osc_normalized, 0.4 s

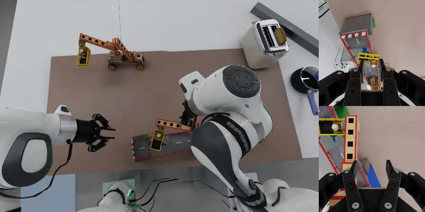R 436 30 346, 3 14 -99, 96 -29 -1, 56. L 360 327 328, -5 -51 -86, 100 -9 0, 29. Camera 324 140 934, 23 -2 -97, -5 -100 1

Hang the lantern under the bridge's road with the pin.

[0.130, -0.245, -0.005, -0.004, -0.001, -0.009, -0.28, 0.000, 0.000, 0.000, 0.000, 0.000, 0.000, 0.33]
